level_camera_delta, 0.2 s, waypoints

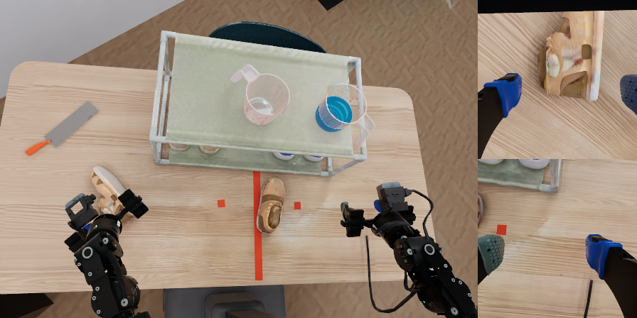R 406 709 102, -5 83 55, 100 0 9, 77. L -158 784 84, -14 89 43, 74 -20 64, 94. Camera 864, 16 95 27, 99 -17 0

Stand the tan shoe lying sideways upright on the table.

R500500500500500500501 L500510501500499499500
